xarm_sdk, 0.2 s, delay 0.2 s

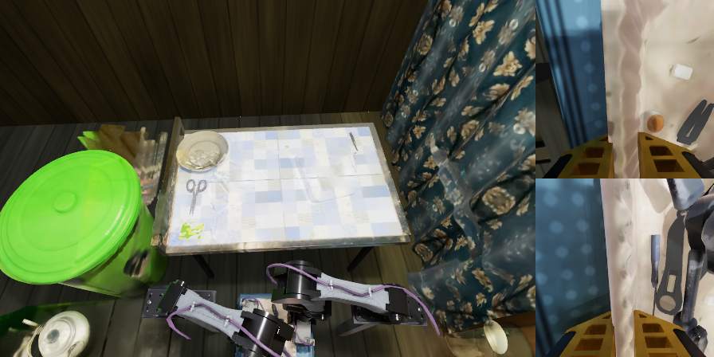R -8 -49 -272, -19 33 -92, 4 94 33, 8. L -36 111 -268, 19 -8 -98, -5 -100 7, 13. Camera -141 28 926, 54 3 -84, 3 -100 -1
right.set_servo_cartesian([-8.4, -48.8, -272.3, 160.2, -11.1, -178.7])
right.set_gripper_position(71)
left.set_servo_cartesian([-35.8, 111.0, -267.5, 175.6, -11.2, -2.3])
left.set_gripper_position(116)

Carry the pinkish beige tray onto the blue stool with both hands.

right.set_servo_cartesian([-2.6, -46.5, -272.7, 159.4, -7.7, -176.6])
right.set_gripper_position(52)
left.set_servo_cartesian([-38.4, 113.3, -272.4, 175.8, -10.8, 0.1])
left.set_gripper_position(101)
